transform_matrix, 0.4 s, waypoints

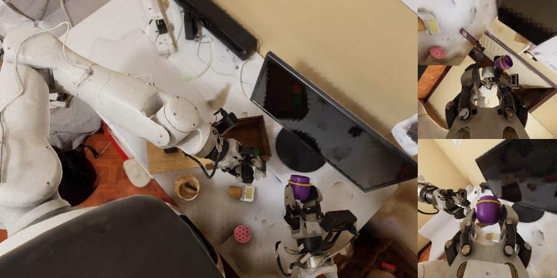R 426 -53 269, 50 86 -8, 74 -47 -48, 54. L 379 41 262, 45 -70 -56, 68 -14 72, 28. Camera 200 -2 1041, 17 22 -96, 79 -61 0
right matrix: 0.452 0.737 0.502 0.426 -0.186 -0.473 0.861 -0.053 0.872 -0.483 -0.077 0.269; gripper: 0.054
left matrix: 0.586 0.676 0.446 0.379 0.698 -0.142 -0.702 0.041 -0.411 0.723 -0.556 0.262; gripper: 0.028

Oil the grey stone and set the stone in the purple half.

right matrix: 0.416 0.761 0.498 0.427 -0.220 -0.447 0.867 -0.047 0.882 -0.471 -0.018 0.278; gripper: 0.013
left matrix: 0.652 0.625 0.430 0.387 0.675 -0.220 -0.704 0.055 -0.345 0.749 -0.565 0.281; gripper: 0.000
